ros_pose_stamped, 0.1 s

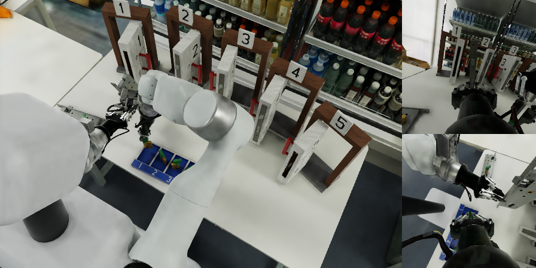R 400 136 131, -15 22 -96, 91 41 -5, 9. L 498 241 139, 97 -1 -25, 6 -96 26, 20. Camera -13 -343 1179, 44 25 -86, 50 -87 0
right_pose: {position: {x: 0.4000, y: 0.1365, z: 0.1306}, orientation: {x: -0.539, y: -0.832, z: -0.052, w: 0.123}}
right_gripper: {position: 0.0090}
left_pose: {position: {x: 0.4981, y: 0.2409, z: 0.1392}, orientation: {x: 0.785, y: 0.104, z: 0.605, w: 0.086}}
left_gripper: {position: 0.0199}

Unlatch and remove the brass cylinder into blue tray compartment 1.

right_pose: {position: {x: 0.3988, y: 0.1412, z: 0.1111}, orientation: {x: -0.526, y: -0.838, z: -0.063, w: 0.129}}
right_gripper: {position: 0.0000}
left_pose: {position: {x: 0.5061, y: 0.2657, z: 0.1365}, orientation: {x: 0.786, y: 0.100, z: 0.608, w: 0.047}}
left_gripper: {position: 0.0000}
